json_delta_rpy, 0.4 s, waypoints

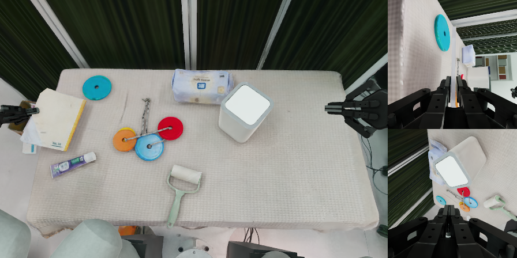R 400 -293 367, 32 68 -66, -83 -12 -54, 1. L 464 621 89, 40 -88 -26, -1 -28 96, 8. Camera 113 18 871, 38 3 -92, 7 -100 0

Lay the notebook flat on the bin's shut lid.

{"right": {"rotation": {"roll": 0.0, "pitch": -0.1, "yaw": -0.1}, "grip": 0.00}, "left": {"position": {"x": 6.4, "y": -71.9, "z": 77.2}, "rotation": {"roll": -12.2, "pitch": 3.0, "yaw": 0.0}, "grip": 0.00}}
